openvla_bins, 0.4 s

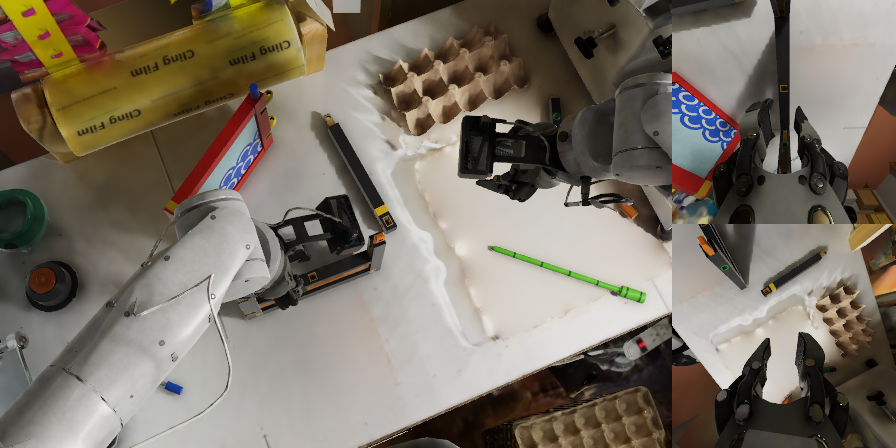R 193 -72 952, -54 10 84, 10 -98 18, 35. L -56 70 969, 24 19 95, 34 90 -26, 26. Camera 1063, 0 -30 -95

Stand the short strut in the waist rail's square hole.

147 120 146 150 145 78 76 128 128 128 128 128 128 56
